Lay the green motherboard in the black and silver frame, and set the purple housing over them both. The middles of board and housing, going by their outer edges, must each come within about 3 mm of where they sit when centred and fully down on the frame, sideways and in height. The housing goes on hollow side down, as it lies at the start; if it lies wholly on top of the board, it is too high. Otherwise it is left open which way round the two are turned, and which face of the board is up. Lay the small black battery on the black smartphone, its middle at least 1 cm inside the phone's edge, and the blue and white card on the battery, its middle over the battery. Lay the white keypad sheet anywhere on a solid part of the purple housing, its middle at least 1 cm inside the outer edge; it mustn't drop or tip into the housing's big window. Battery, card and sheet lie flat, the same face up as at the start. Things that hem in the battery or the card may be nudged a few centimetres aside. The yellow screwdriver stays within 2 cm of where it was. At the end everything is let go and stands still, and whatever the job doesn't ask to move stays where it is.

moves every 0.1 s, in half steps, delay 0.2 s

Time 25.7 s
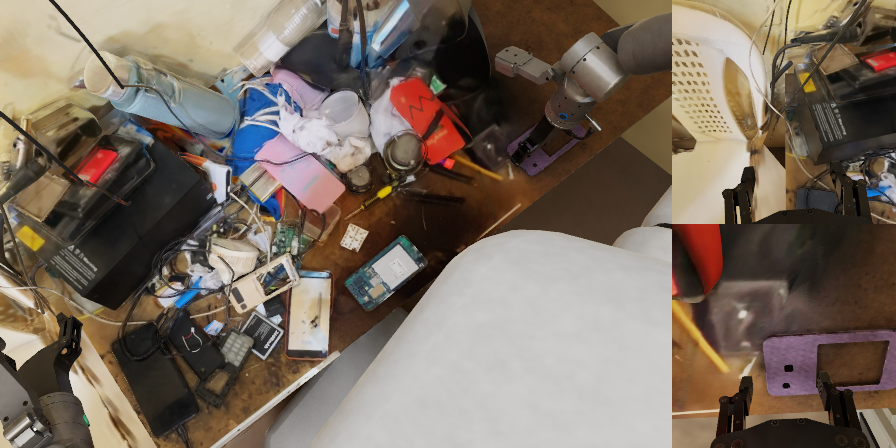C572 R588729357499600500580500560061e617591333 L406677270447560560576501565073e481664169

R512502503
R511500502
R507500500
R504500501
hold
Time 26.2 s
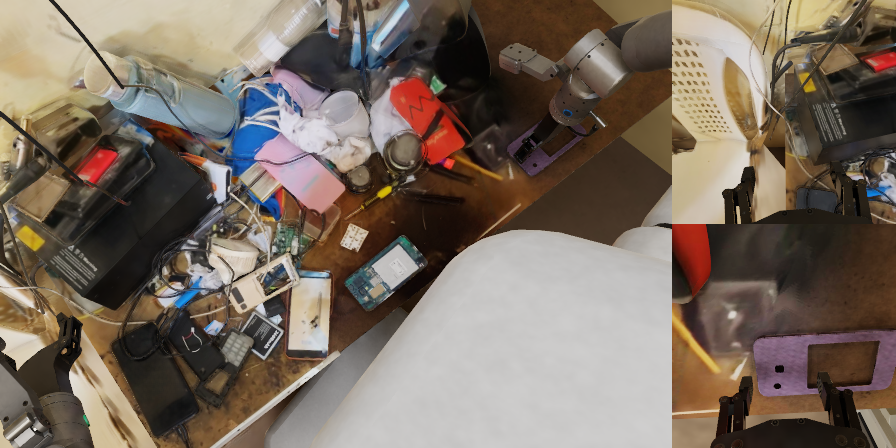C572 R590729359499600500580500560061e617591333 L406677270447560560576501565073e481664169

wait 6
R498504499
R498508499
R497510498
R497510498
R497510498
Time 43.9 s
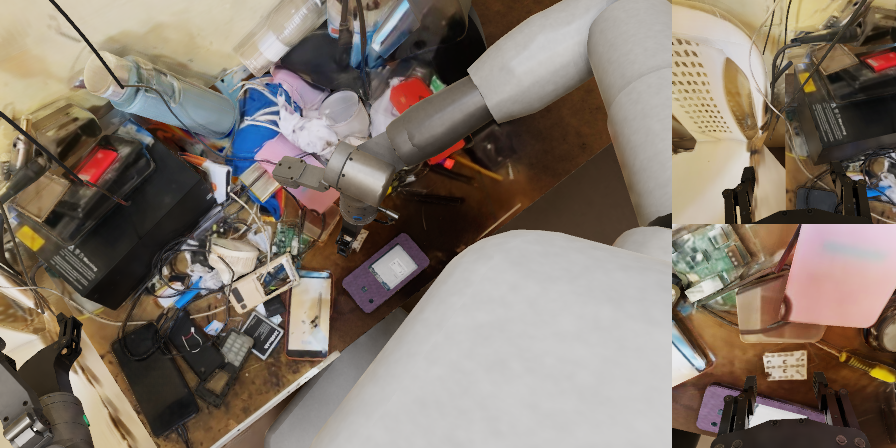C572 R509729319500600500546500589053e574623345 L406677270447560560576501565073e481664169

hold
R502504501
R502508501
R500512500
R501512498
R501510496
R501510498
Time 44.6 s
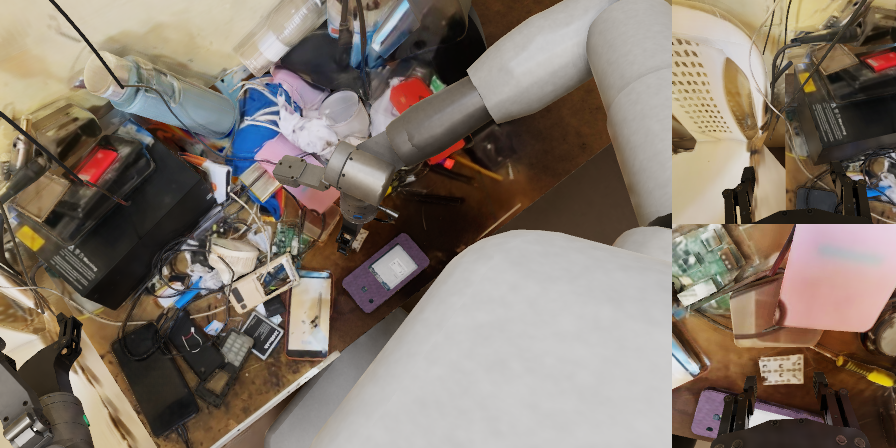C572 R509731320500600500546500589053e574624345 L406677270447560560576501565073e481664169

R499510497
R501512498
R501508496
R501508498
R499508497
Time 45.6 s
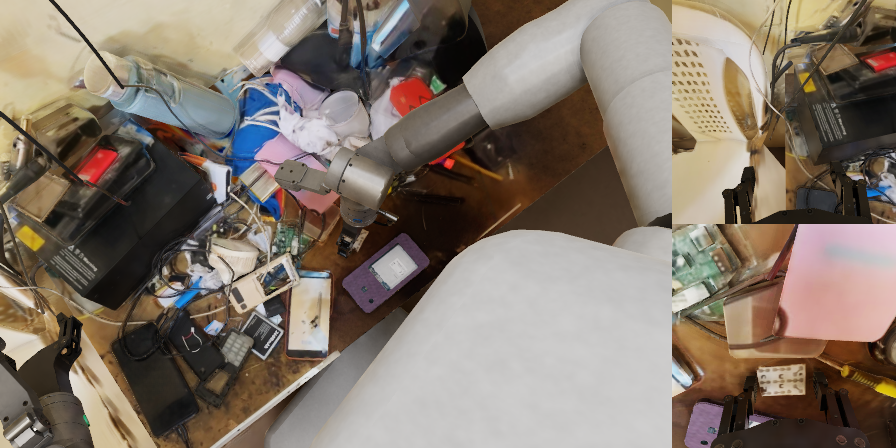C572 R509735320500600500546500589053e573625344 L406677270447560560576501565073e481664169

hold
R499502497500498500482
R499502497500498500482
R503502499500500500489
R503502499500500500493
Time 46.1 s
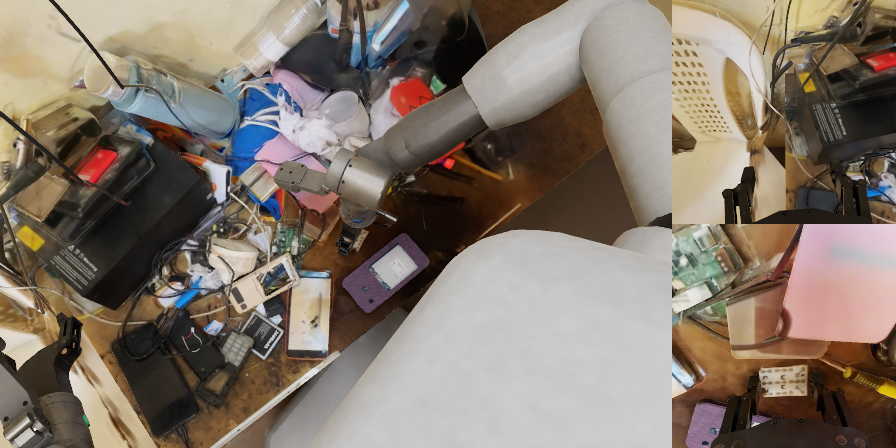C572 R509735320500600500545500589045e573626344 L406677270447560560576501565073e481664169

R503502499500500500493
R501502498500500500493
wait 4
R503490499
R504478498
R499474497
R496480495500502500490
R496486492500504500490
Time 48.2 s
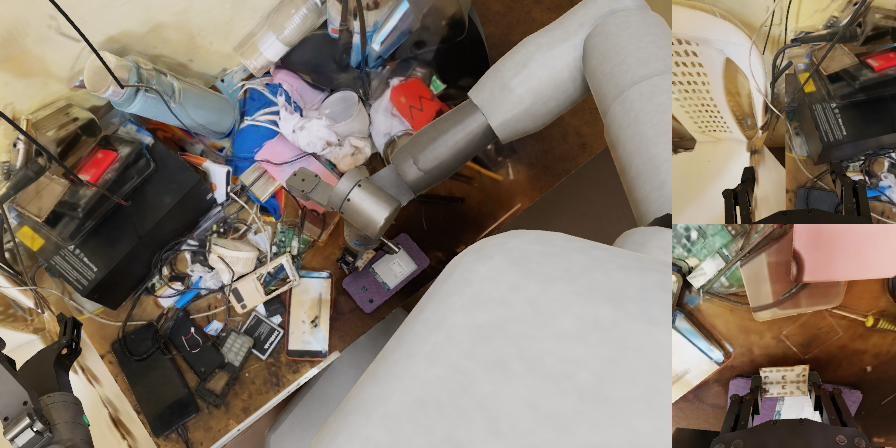C572 R511730310501600501564499577043e574627343 L406677270447560560576501565073e481664169

R499496480499510502490
R499496480497510501490
R498496482499510502490
R497498483500508500490
R498498482500506500490
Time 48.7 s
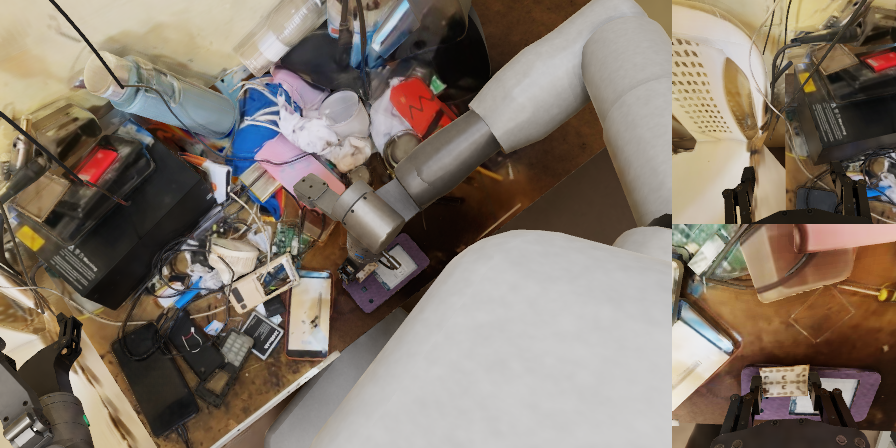C572 R512730305500600500571500571043e574629342 L406677270447560560576501565073e481664169

R496496485499506502490
R499496487499506502504
R498496492499504502490
R498498492500504500493
R497498491500504500493
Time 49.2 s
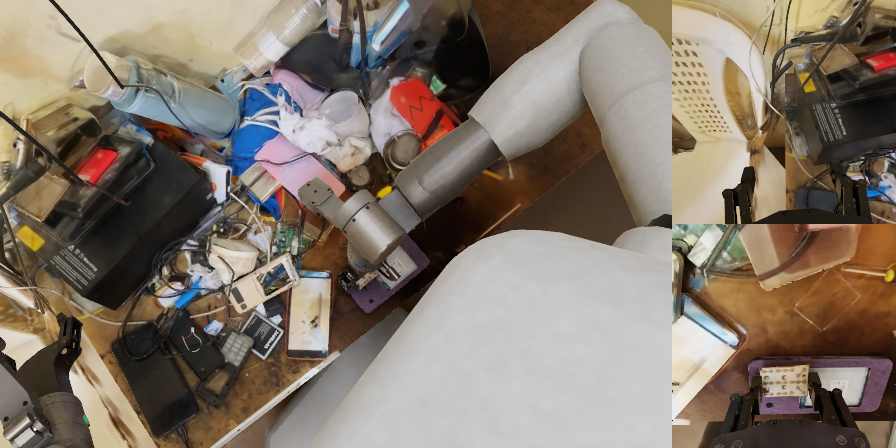C572 R512730302500600500575500566043e574631341 L406677270447560560576501565073e481664169

R496500488499504502493
R498500489499504502490
R498500489499504502490
R497498491
R496500495e491496503
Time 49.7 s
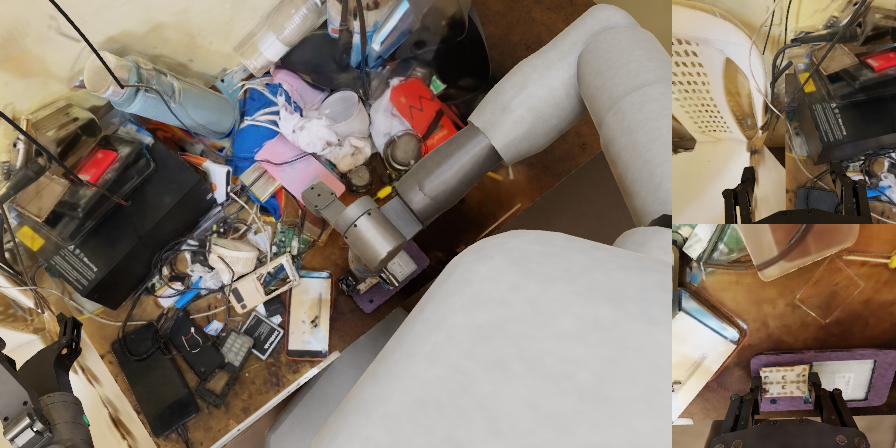C572 R512731300500600500577499563043e574632340 L406677270447560560576501565073e481664169

R495504497500502500504e488496504
R497506498500500500490
R497506498499500502493
R497504498499500502493
R498500499500500500493
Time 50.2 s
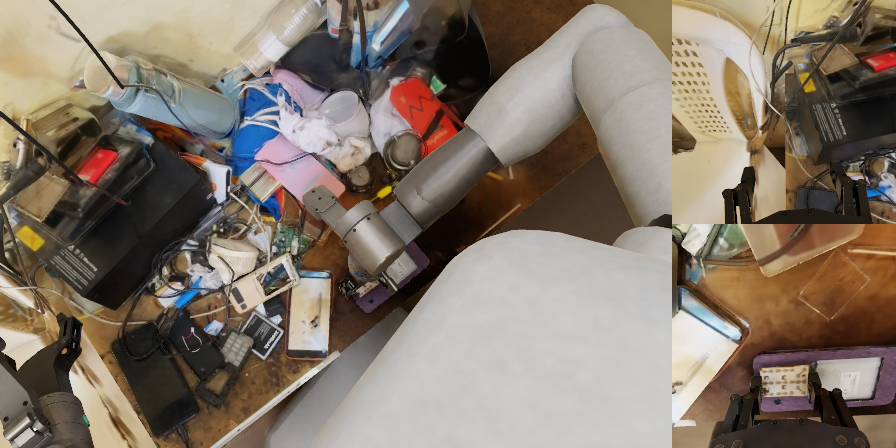C572 R512732299500600500578500562043e572632340 L406677270447560560576501565073e481664169

hold
hold
hold
R497498501500500500514
R498500499500500500508
hold
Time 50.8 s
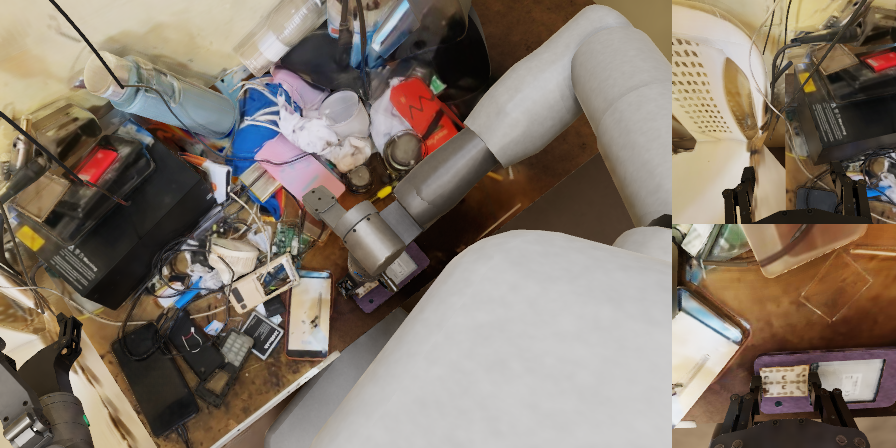C572 R512732299500600500578500562044e572632340 L406677270447560560576501565073e481664169

hold
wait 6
R501488503
R501476503
R498468503
R498480503
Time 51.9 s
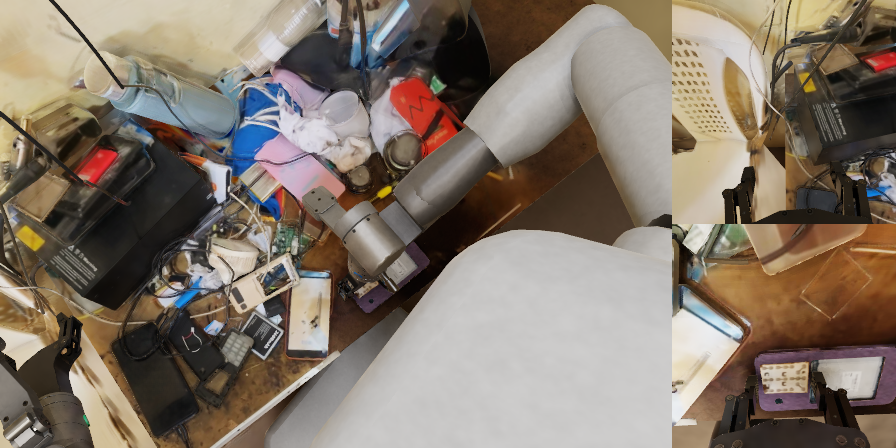C572 R512731299501600500578500563051e572632341 L406677270447560560576501565073e481664169

R500484510502498504500
R508480517505498506500
R508476520507498507500
R509478518507498504500
R507484514
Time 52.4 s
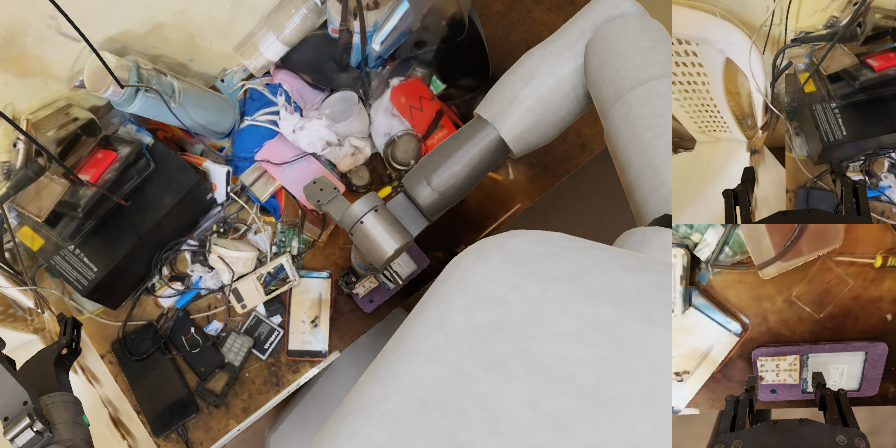C572 R512726301498600502578500563051e575629342 L406677270447560560576501565073e481664169

R508486517505498503500
R508484520505498506500
R511482522505498506500
R511482522505498506500e518472510
R510482521507498504500e515472510
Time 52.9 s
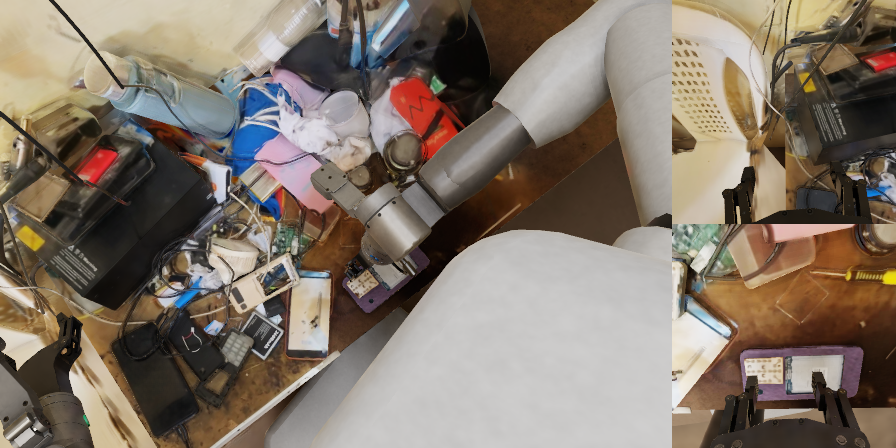C572 R514721306494600507577500564051e580625343 L406677270447560560576501565073e481664169

R509482523508496506500
R506488516505498503500
R510488514504498505500
R509484518505498506500
R513482521507498504500
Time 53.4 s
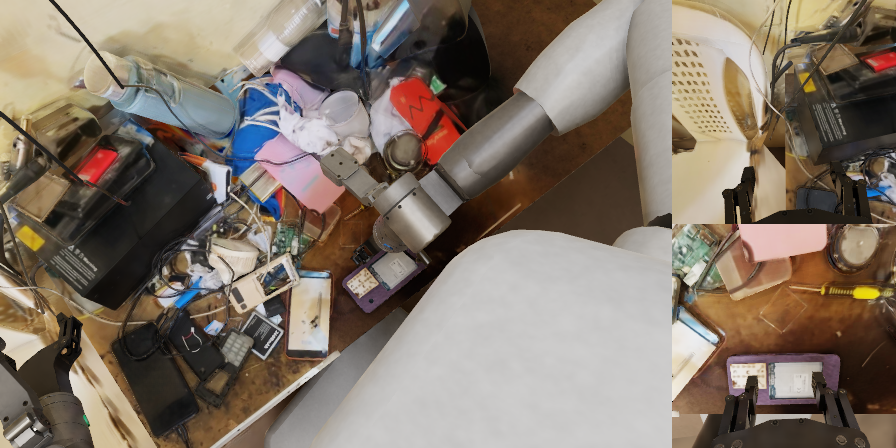C572 R516718311489599513575500566051e584620345 L406677270447560560576501565073e481664169

R510482521507498504500
R510482521505498506500
R510482521505498506500
R507488514
R504496505
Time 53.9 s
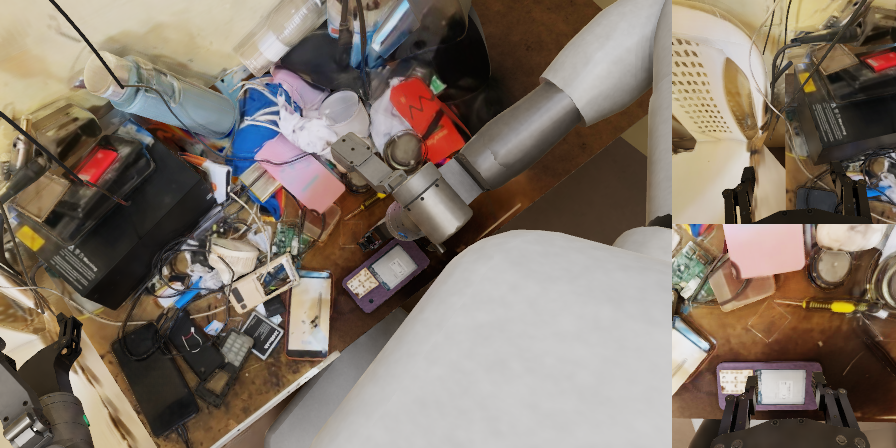C572 R518713317484597518574500567051e590615344 L406677270447560560576501565073e481664169

hold
hold
hold
L525518505495504497468
L549534509489508495468
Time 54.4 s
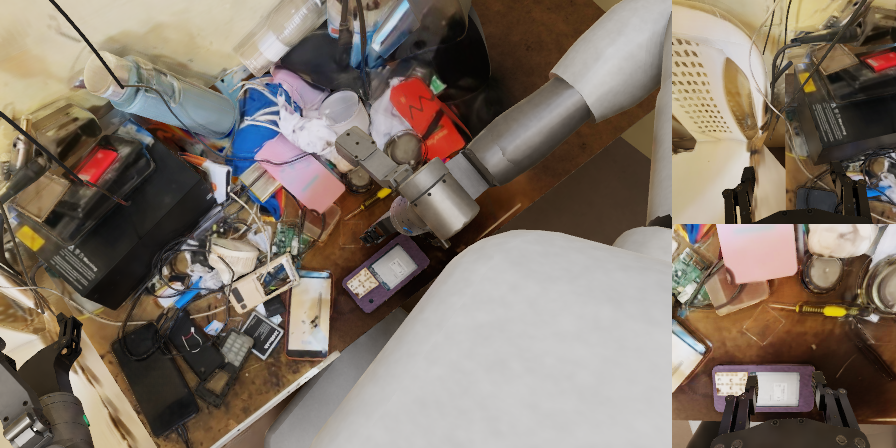C572 R519712318483597519574500567051e592614344 L406677270447560560576501565073e481664169

L564544512488512492478
L545528509492508494494e493494486
L546530507492508494500e489492488
L552534509488510497500
L564542512487512494500
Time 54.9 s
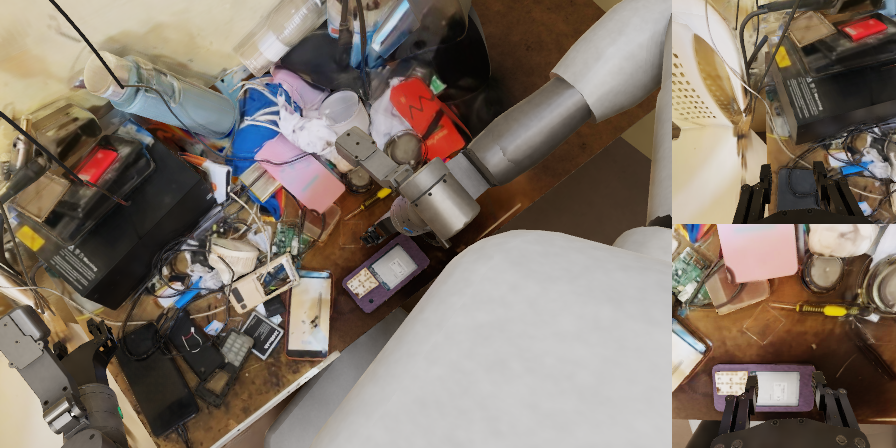C572 R519712318483597519574500567051e592614344 L416684272454567559579501561041e482664168

L545528509492508494500
L545530509492508494500e488496497
L554538510489510495500e485496497
L561542510487512494500
L543528508492508494500
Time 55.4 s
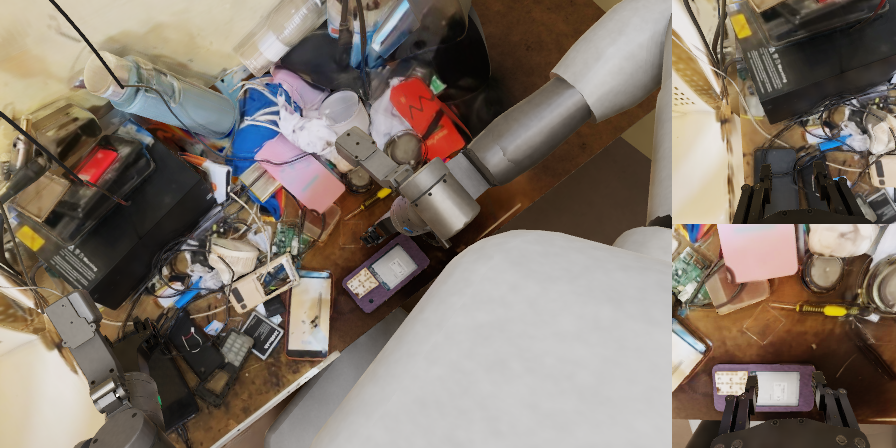C572 R519712318483597519574500567051e592614344 L429693274462574555584503554041e481664168

L544528510492508494500
L554536510487510494500e484500509
L564542512488512492500e480500511
L536526508492508497500
L540528508491508496500
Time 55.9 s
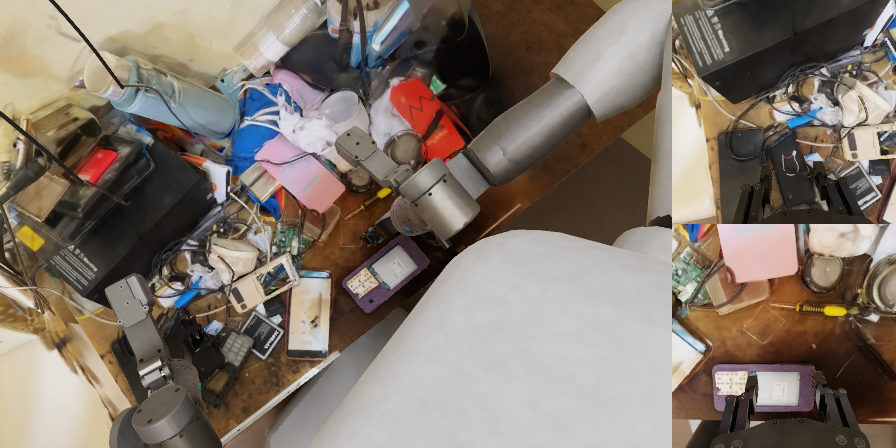C572 R519712318483597519574500567051e592614344 L443702276471581551589503546041e480664169

L553536512489510495500e488504518
L566542513488512492500e484502520
L540528508491508496500
L540526508491508496500
L553534512490510493500e490504525
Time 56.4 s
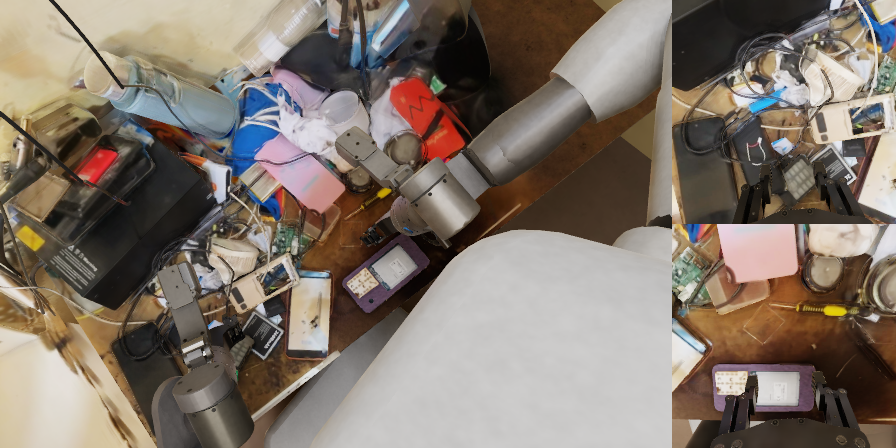C572 R519712318483597519574500567051e592614344 L455711278478587545592503539041e478665173

L561540513488510492500
L540528508492508497500
L538522509493508496500e485500519
L532520507492506497500e478498519
L525520505493506500500
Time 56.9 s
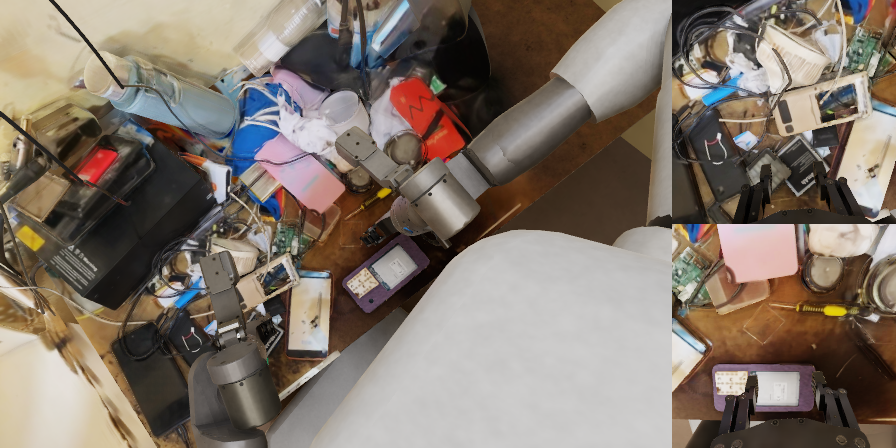C572 R519712318483597519574500567051e592614344 L466718280486591539595501532041e477666178

L523516506496504499500
L521512505497504498500
L517510504e469492510
L514510505497502498500e459488511
L504510501
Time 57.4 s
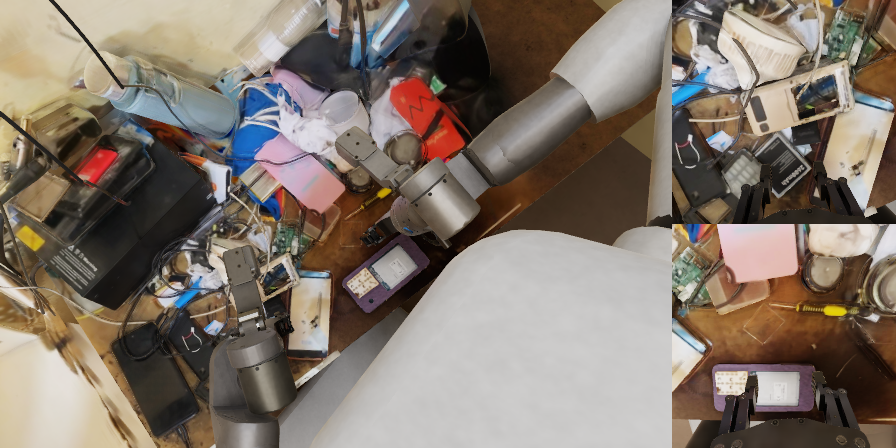C572 R519712318483597519574500567051e592614344 L473722281489593535596500529041e475666181

L508508503497504501500
L512508501e473492511
L508504503e465488512
L496502499
L496502499
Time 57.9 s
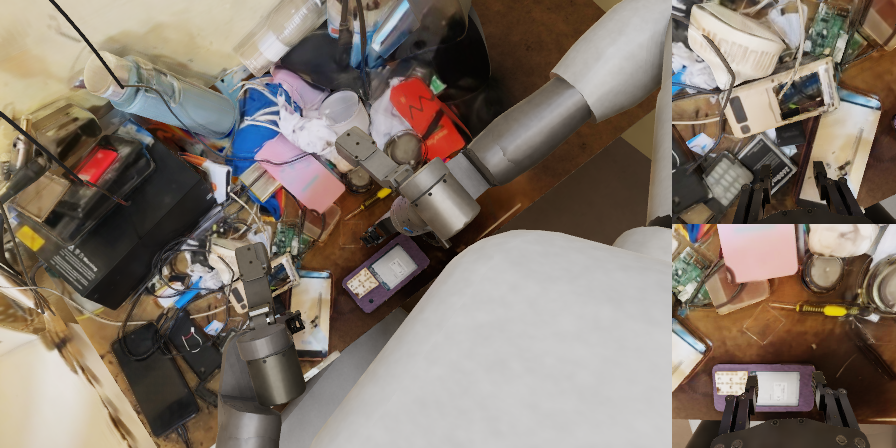C572 R519712318483597519574500567051e592614344 L476724282491594534596499527041e469664184

hold
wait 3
L493506514487490498500
L484514530474480499500
L490508539481480499500
L495506525488486499500e409454574
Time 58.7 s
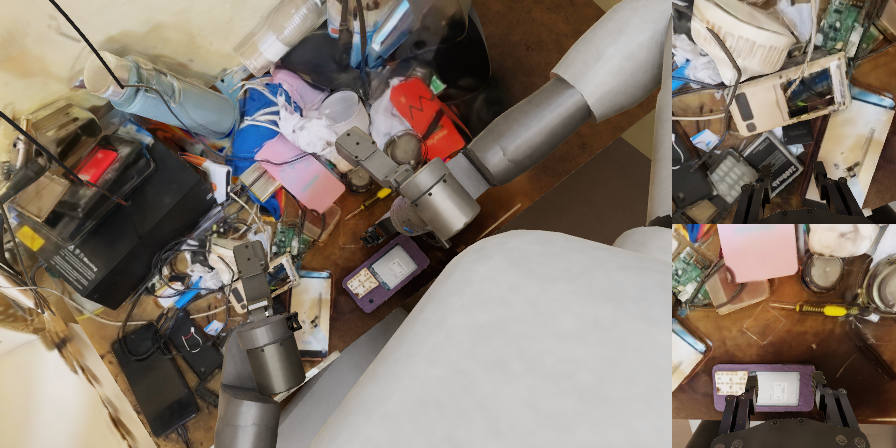C572 R519712318483597519574500567051e592614344 L475726281490595529596502529041e468664186

L497514512493494500500e384444547
L464520502495502511500e428460528
L492524502
L499524502
L499514502
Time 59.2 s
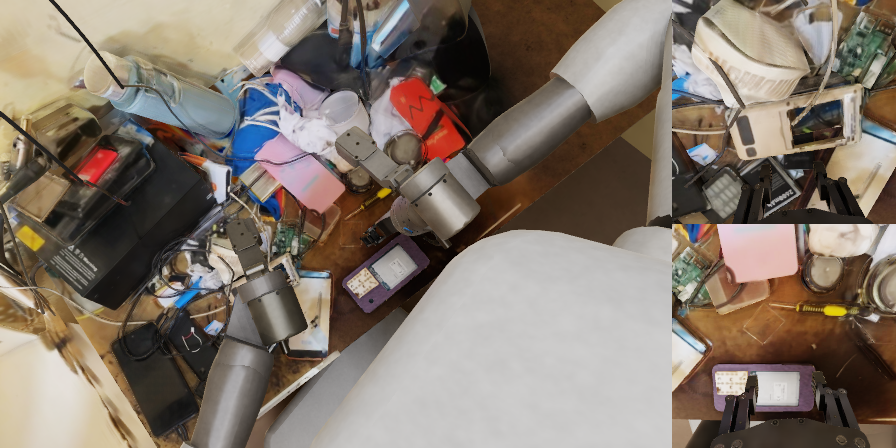C572 R519712318483597519574500567051e592614344 L473730287488598517592505538041e458659202

L503504507502500497500e480486511
L504500515e475482515
L494500513501502498500
L501500513
L504498515501502496500
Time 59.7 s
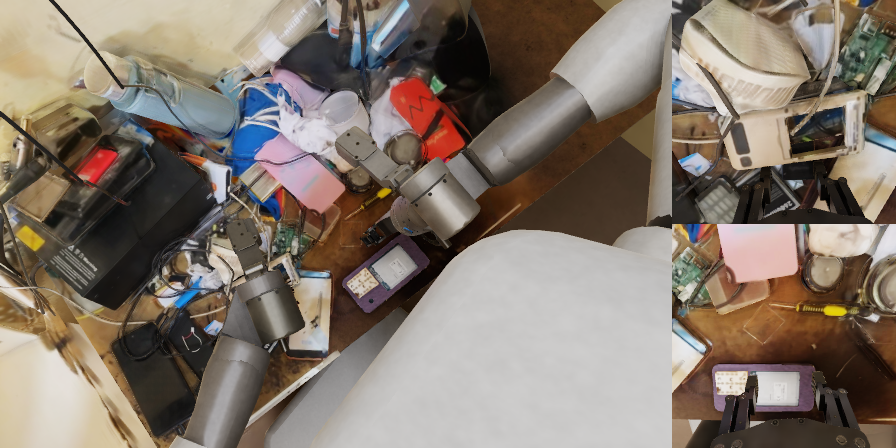C572 R519712318483597519574500567051e592614344 L473732289489598518592503538041e456657204

L505498518502502494500
L502498511e489490509
L501498506e489492505
hold
hold
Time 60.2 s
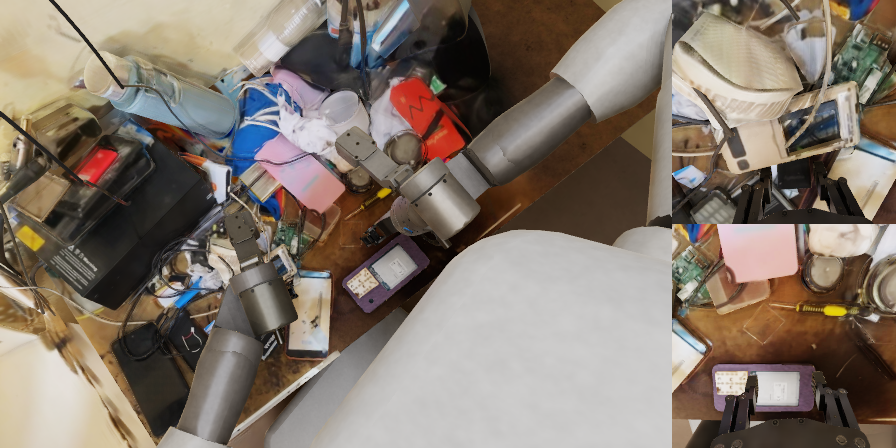C572 R519712318483597519574500567051e592614344 L473732291493598519593500537041e454655206

hold
L501502503
L501506503
L501508503
L503506502
L505504503
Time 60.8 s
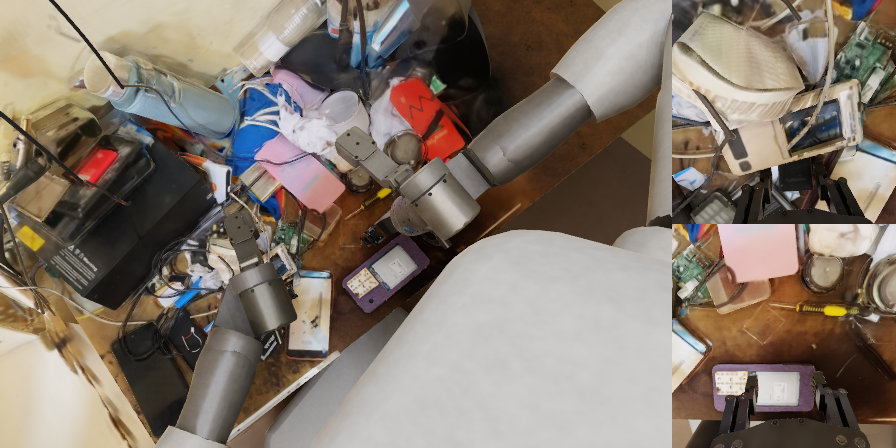C572 R519712318483597519574500567051e592614344 L473733291492598519593500537041e454655206

L506502502e495494504
L506500502e493494503
hold
hold
L502500501500500500486
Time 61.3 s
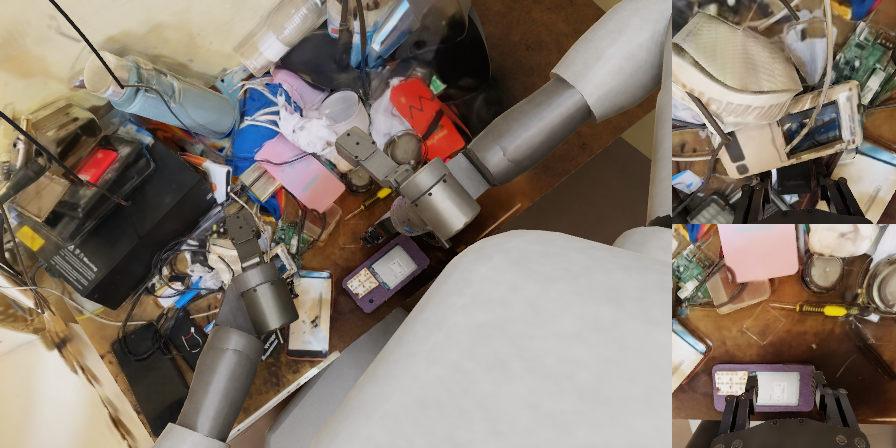C572 R519712318483597519574500567051e592614344 L473734292492598519593500537041e453654207

L500500500500500500486
L500500500500500500491
L502500501500500500495
L500500500500500500495
L500500500500500500495
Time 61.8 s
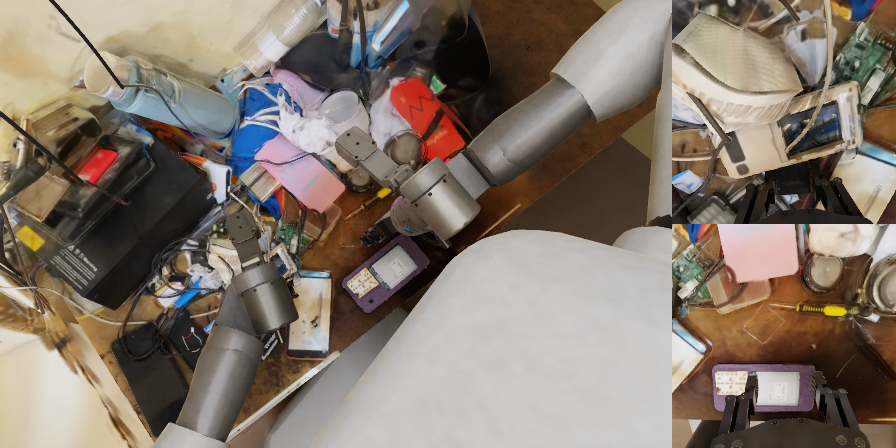C572 R519712318483597519574500567051e592614344 L473734292492598519593500537033e453654207

L500500500500500500505
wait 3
L505496496
L508494491
L507494490
L504494491
L503492495
L503492495e486488500
L501470496e478482500
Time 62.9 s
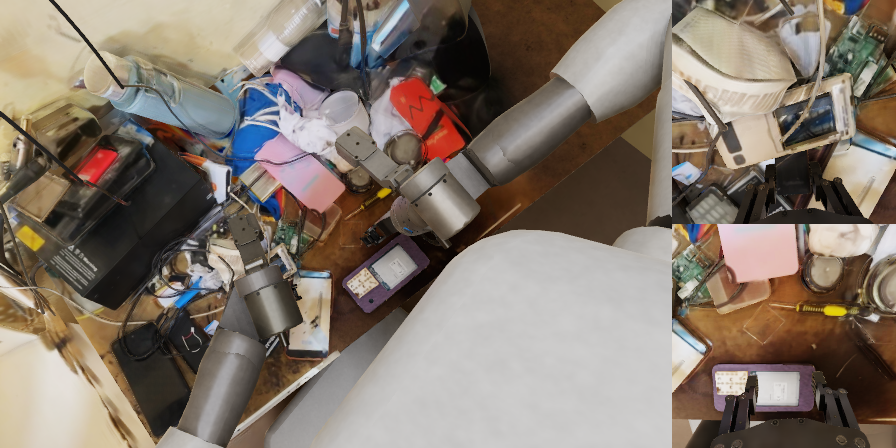C572 R519712318483597519574500567051e592614344 L475732291492598519593500537033e453654206

L492446497
L487454498502504501500
L483472493502506501500
L462490474502514501500e455462474
L447494461502522501500e442450461
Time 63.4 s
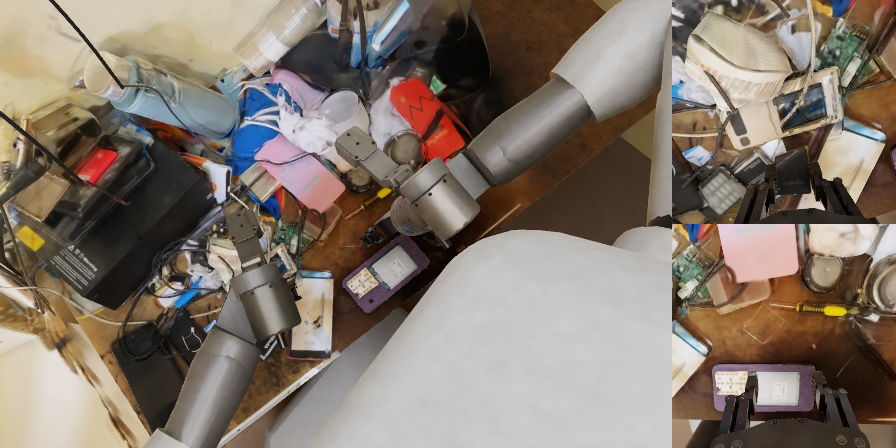C572 R519712318483597519574500567051e592614344 L475725289493598519593500536033e449651206

L441498462499518504500
L450498463499518502500
L448498460500522500500
L434500451499524502500
L458500466499516502500e469456474
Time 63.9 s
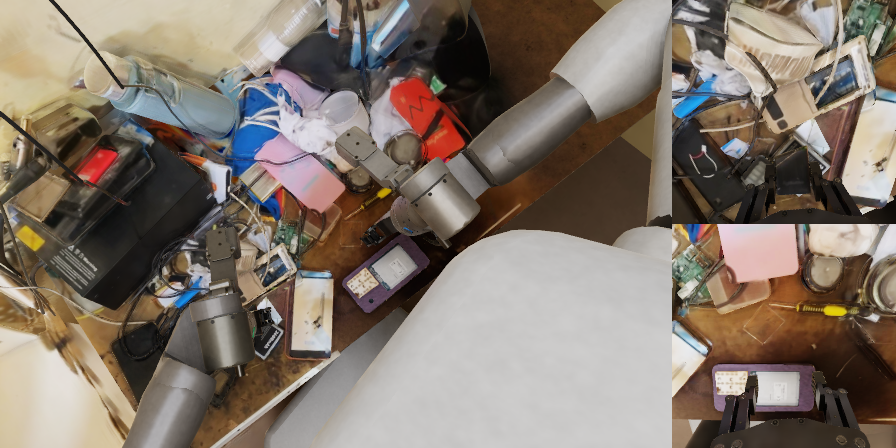C572 R519712318483597519574500567051e592614344 L464724281497598520598499519033e439642197

L458500466499514502500e470452477
L448498462499522502500
L433500449498522503500
L456498465499514502500
L458500466499514502500e480452479
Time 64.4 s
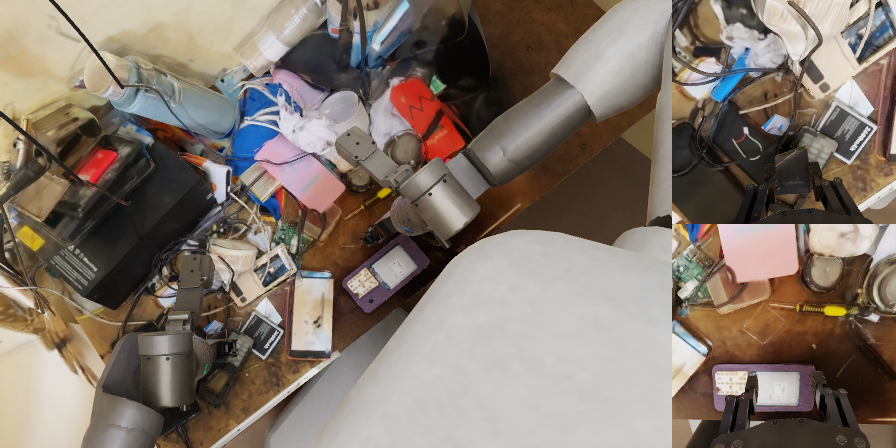C572 R519712318483597519574500567051e592614344 L452724271500598521600500500033e432631188

L451500462500522500500e479442478
L431498448499524502500
L451498465499514502500
L460502470499512502500
L463504472499518502500
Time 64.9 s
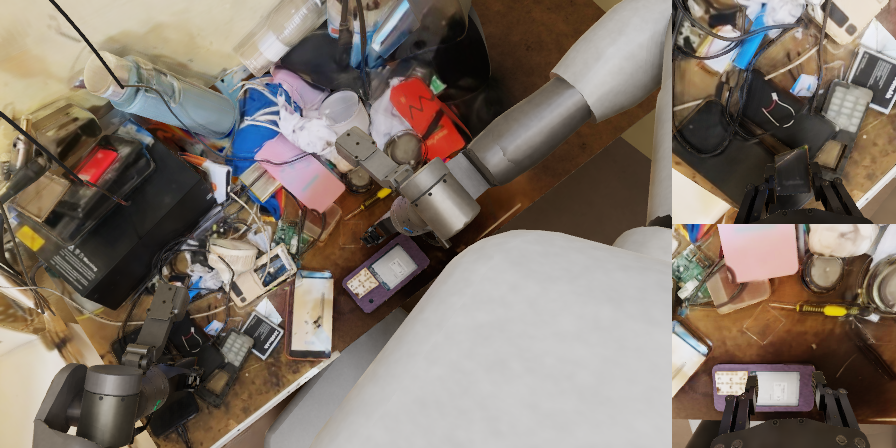C572 R519712318483597519574500567051e592614344 L440724262504598520599499483033e428619182

L456506468498516503500
L470504480499510502500
L478508485
L483514489
L490510490
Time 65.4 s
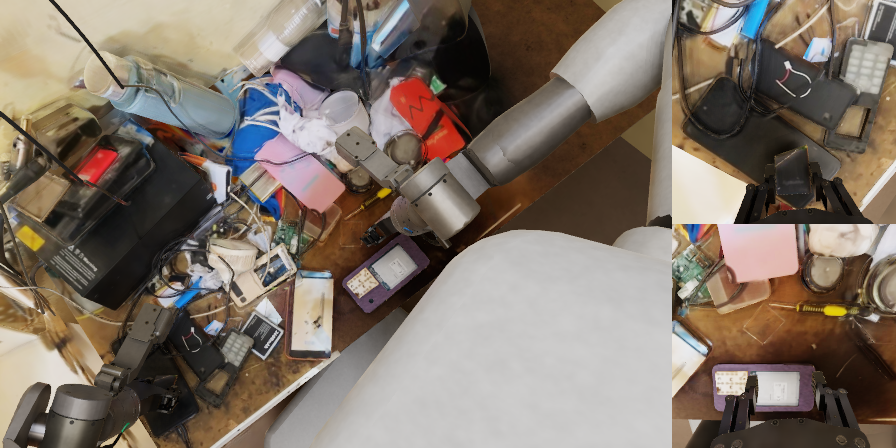C572 R519712318483597519574500567051e592614344 L433725256506598519596500471033e427614179

L496512495
L499516497
L499518497
L501518498
L500516500
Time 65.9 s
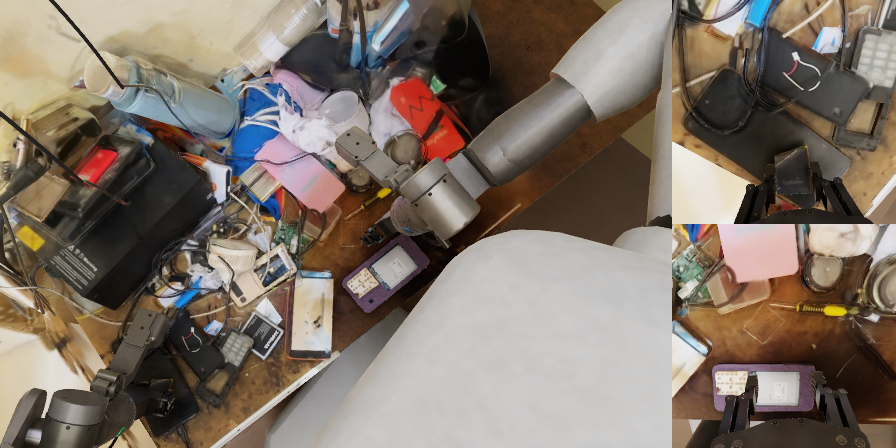C572 R519712318483597519574500567051e592614344 L431727255506598519596500472033e427615179

L501516498
L500510500
L501504498
hold
hold
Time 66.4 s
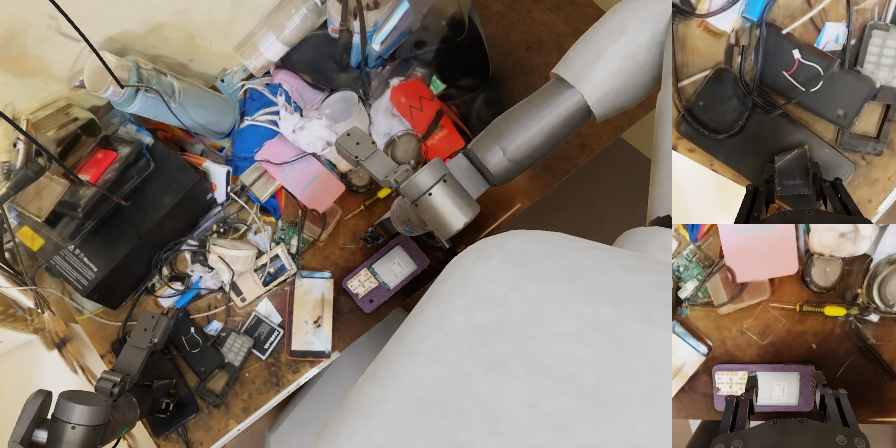C572 R519712318483597519574500567051e592614344 L431731255506598519596500472033e427616180

L500502500502500501514
L500502500502500501508
L501500498500500500505
hold
hold
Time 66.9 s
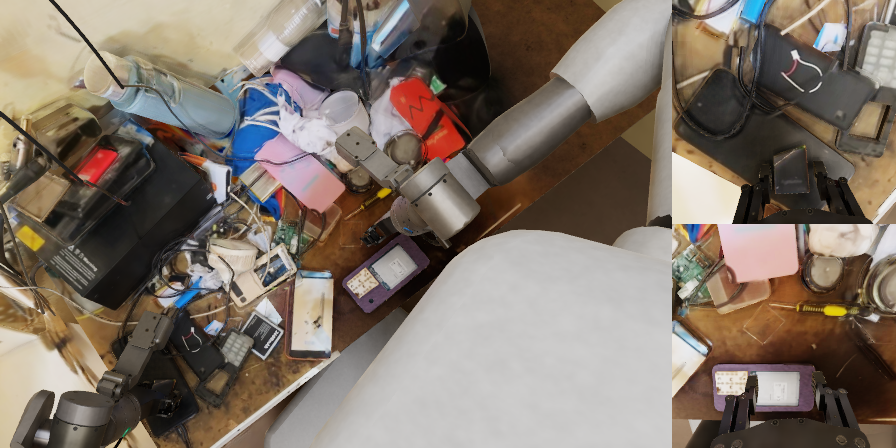C572 R519712318483597519574500567051e592614344 L432731255505598519596500471041e427616180

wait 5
L499482502
L501466503
L502470511503502499488
L507482512504506498488
L516492523505514496492
L524496536509520494500
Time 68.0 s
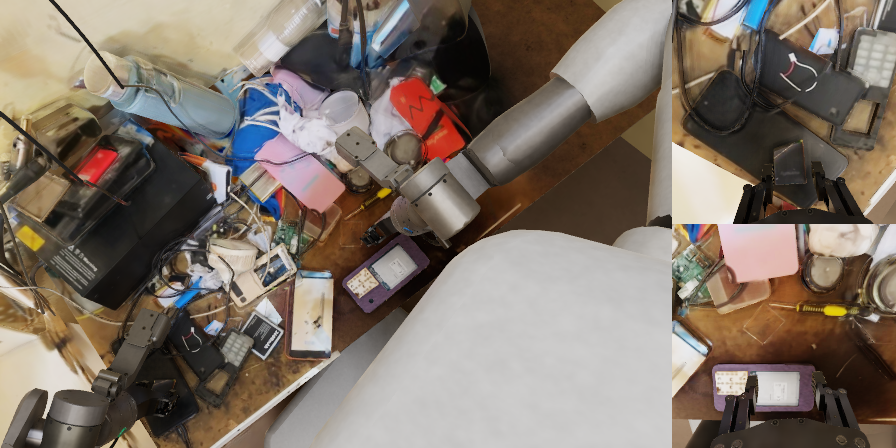C572 R519712318483597519574500567051e592614344 L432726255506598520595500470035e427614179

L535498548512526493500
L539500553514528493500
L539500553513528492500
L531502543509524494500
L524500536508518496500
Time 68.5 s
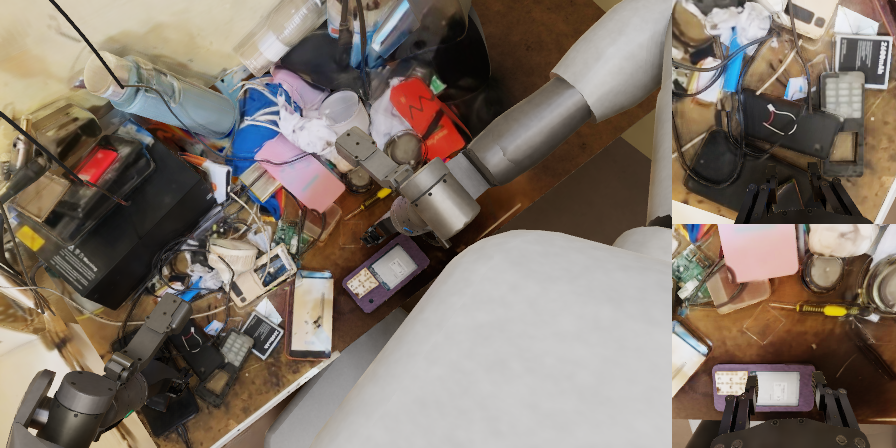C572 R519712318483597519574500567051e592614344 L440725266516595527587499451030e426614184

L514500519504510498500e502510508
L512502515504508498500e503510507
L514502519505510496500
L514502519504510498500
L513502513504508498500
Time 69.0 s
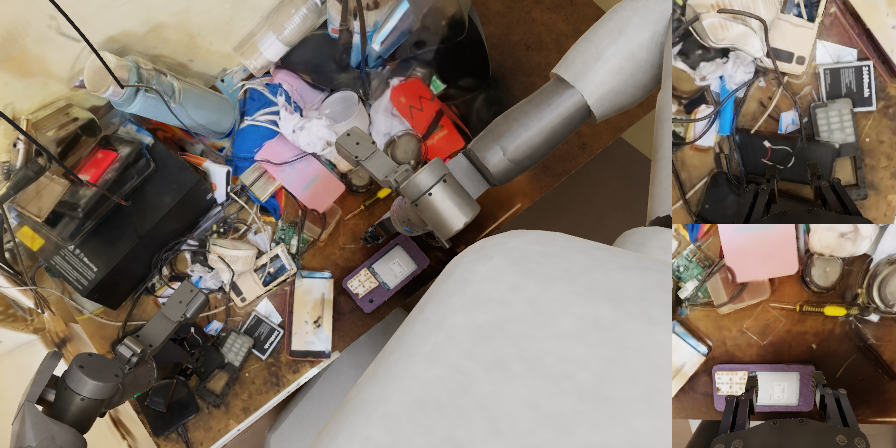C572 R519712318483597519574500567051e592614344 L444725273523593530580499441030e426616188

L513500513504508498500
L511502512501508498500
L513502513501508498500
L509502511504506498500
L505500506
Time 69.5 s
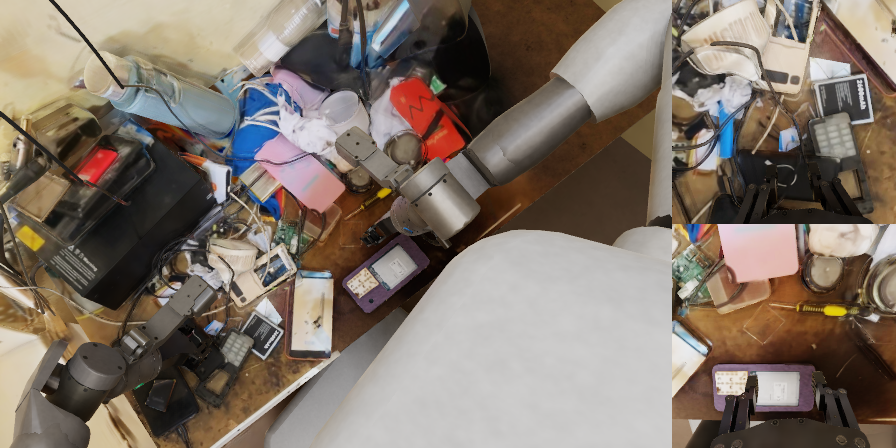C572 R519712318483597519574500567051e592614344 L447725276527591531576500435030e426617191

hold
hold
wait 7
L502504504488500511500
L503508509477500520500
L510502521474502524500
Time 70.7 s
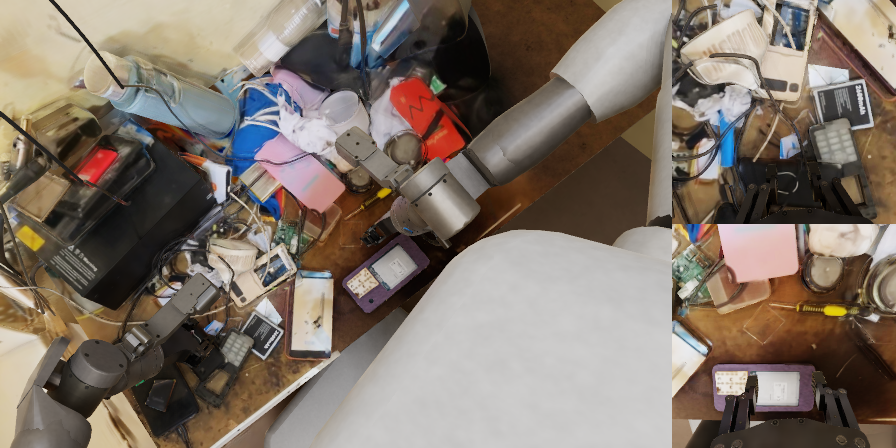C572 R519712318483597519574500567051e592614344 L448726277527592530575500434030e426617194

L506504519473500525500
L503506517473500525500
L503506517474502524500
L503508514483500518500
L500510510492500509500
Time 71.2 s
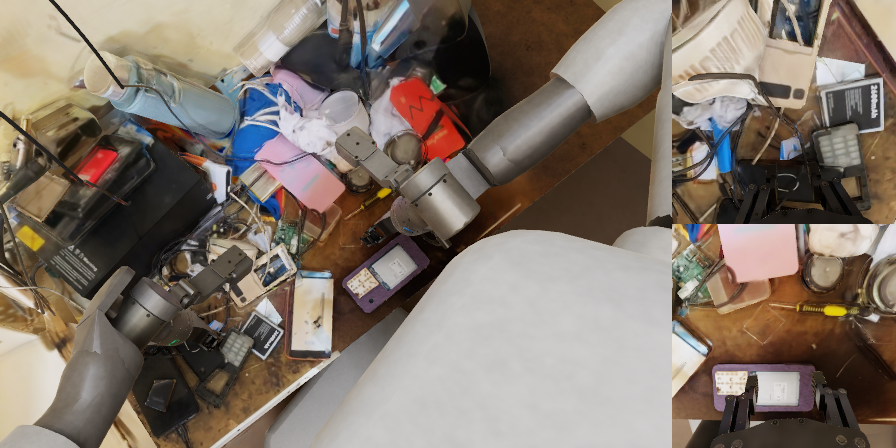C572 R519712318483597519574500567051e592614344 L449728279508599508575499434030e428617210

L499520502
L498524499
L498524499
L497518501
L499510502
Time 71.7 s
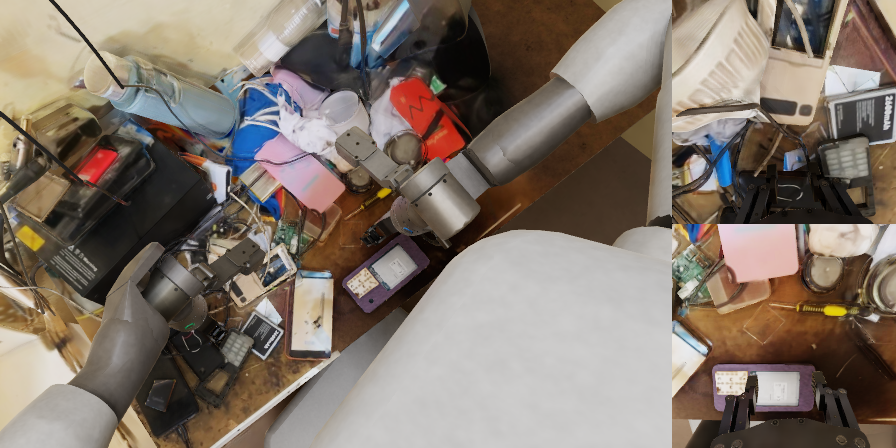C572 R519712318483597519574500567051e592614344 L450732281501600500575499434030e432620219

L503504495
L507502493
L507502493
L501504496e500492507
L498508499e500492510
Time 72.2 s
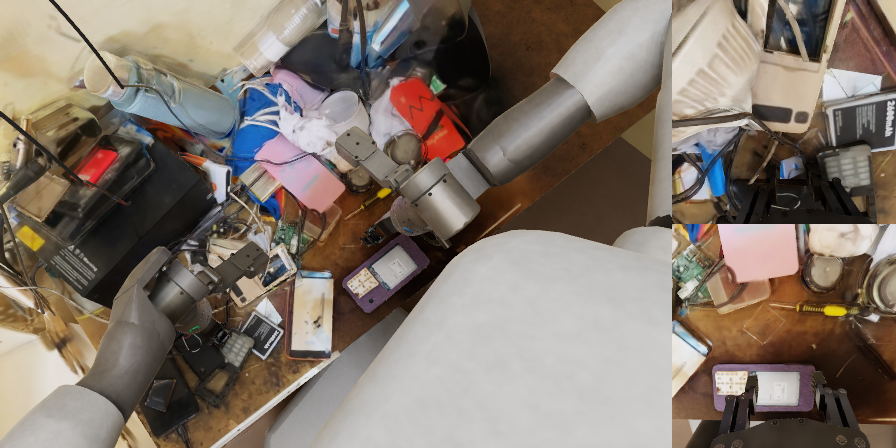C572 R519712318483597519574500567051e592614344 L451734280500600500575499434030e433621220

L494506501
L496506499
L497504498
L498504496
L498504496
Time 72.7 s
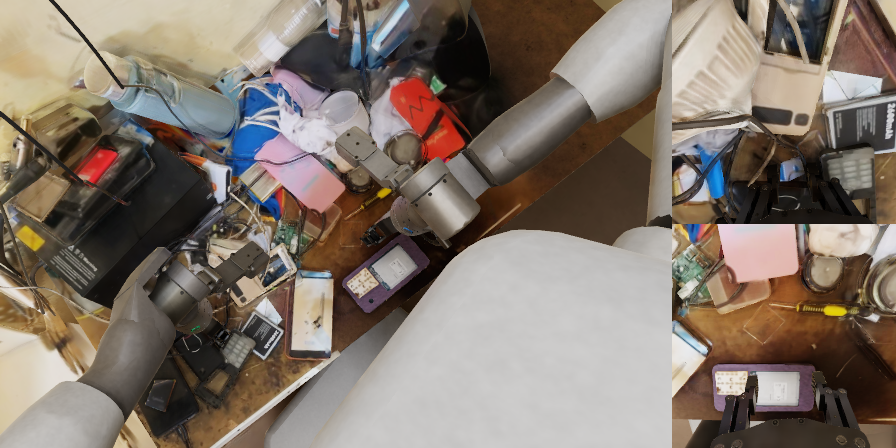C572 R519712318483597519574500567051e592614344 L451735280501600500575499434028e433620221

L498504496
L498504496
L498504496
L498504496
L498504496
L498504496
L498504496
L498504496
L498504496499500502488
L498504496499500502488
L498504496499500502492
L499504497500500500493
L501504496500500500493
L501504496500500500493
